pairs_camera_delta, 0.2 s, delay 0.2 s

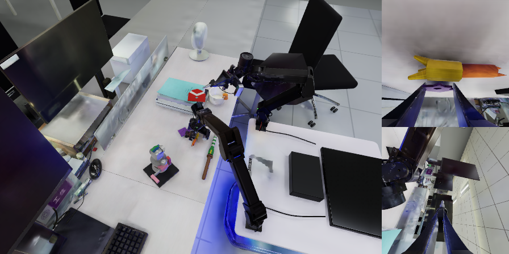R 117 -205 1028, -81 45 -37, 12 -48 -87, 10. L -17 33 1255, -45 42 79, -28 77 -58, 50. Camera 1023, 0 -62 -79

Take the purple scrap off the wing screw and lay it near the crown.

R: position x=-3 y=+0 z=+9 rotation rx=-1.0 ry=+2.4 rz=-0.1 grip=-10 | L: position x=-2 y=-1 z=-3 rotation rx=-0.2 ry=-1.1 rz=+0.3 grip=-35
